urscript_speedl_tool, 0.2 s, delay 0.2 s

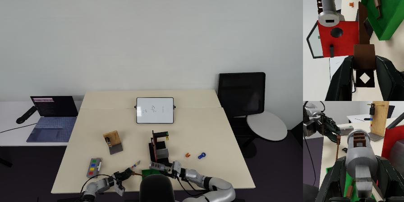R 38 890 287, -97 5 25, 25 1 97, 36. L -138 925 269, 85 27 44, -21 96 -20, 26. Camera 1009, -1 75 67, 100 2 0

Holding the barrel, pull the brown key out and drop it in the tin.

speedl(in_tool([0.002, 0.000, 0.000, 0.00, 0.00, 0.00]), a=5) # right
rq_move(255) # right
speedl(in_tool([0.011, -0.025, 0.084, -0.58, -0.20, -1.32]), a=5) # left
rq_move(255) # left
